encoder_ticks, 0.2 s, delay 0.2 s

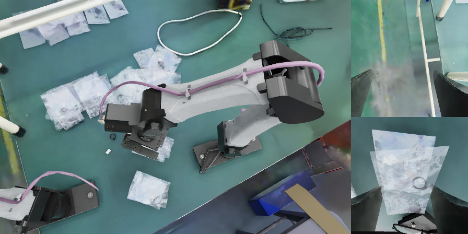R joints 70 80 46 -45 4 18, 78 -50 54, 13 16 -98, 78 -63 0, 67. L joints 60 94 106 -64 46 44, 276 534 320, 84 2 -55, 1 -100 -2, 87. Camera -113 -37 709, 36 -14 -92, -33 -94 1
2841,2954,2573,1533,2093,2258,67,2736,3115,3258,1316,2574,2545,87

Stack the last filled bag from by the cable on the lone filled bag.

2845,2970,2565,1581,2103,2268,61,2736,3115,3258,1316,2574,2545,87
